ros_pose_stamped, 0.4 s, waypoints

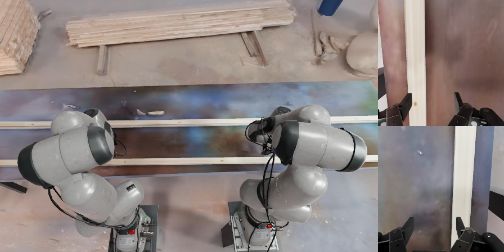R 358 -421 73, -1 0 -100, -100 1 1, 69. L 369 425 84, -2 0 -100, 100 -1 -2, 70. Camera -175 22 1178, 53 -2 -85, -4 -100 0
right_pose: {position: {x: 0.3577, y: -0.4211, z: 0.0731}, orientation: {x: 0.703, y: -0.712, z: -0.003, w: 0.002}}
right_gripper: {position: 0.0694}
left_pose: {position: {x: 0.3695, y: 0.4246, z: 0.0843}, orientation: {x: -0.711, y: -0.703, z: 0.009, w: 0.007}}
left_gripper: {position: 0.0698}

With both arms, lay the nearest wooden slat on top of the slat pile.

right_pose: {position: {x: 0.3152, y: -0.4233, z: 0.0690}, orientation: {x: 0.699, y: -0.716, z: 0.000, w: 0.003}}
right_gripper: {position: 0.0695}
left_pose: {position: {x: 0.3356, y: 0.4245, z: 0.0736}, orientation: {x: -0.718, y: -0.696, z: -0.001, w: -0.002}}
left_gripper: {position: 0.0695}
